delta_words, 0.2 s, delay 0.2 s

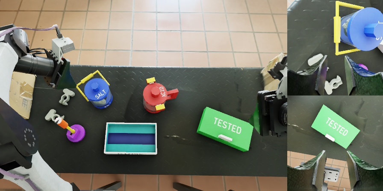R 301 467 126, -10 85 52, 98 0 19, 40. L -254 590 293, 61 76 22, 63 -29 -72, 32. Camera 702, 0 93 38, 100 0 0

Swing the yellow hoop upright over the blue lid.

R right 0 L right 1 up 2 near 1 tipaway 1 tipright 1 close 1
